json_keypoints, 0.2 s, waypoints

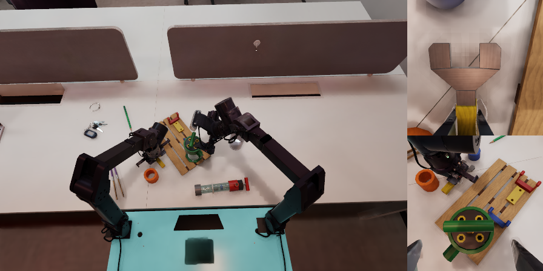R 303 -15 205, 17 68 -71, 97 -24 0, 87. L 297 188 25, 14 10 -98, 65 -76 1, 18. Camera -112 -27 968, 48 0 -88, -3 -100 -1
{"right": {"points": [282.7, -96.4, 291.2, 250.5, -2.0, 205.5, 354.8, -27.5, 205.5]}, "left": {"points": [280.0, 175.7, 142.9, 309.4, 173.6, 25.1, 285.0, 202.4, 24.5]}}

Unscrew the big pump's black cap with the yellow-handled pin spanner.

{"right": {"points": [282.8, -96.8, 291.1, 250.4, -1.9, 206.0, 355.2, -27.1, 206.3]}, "left": {"points": [280.0, 175.5, 139.8, 303.2, 179.1, 21.7, 290.4, 194.5, 21.4]}}
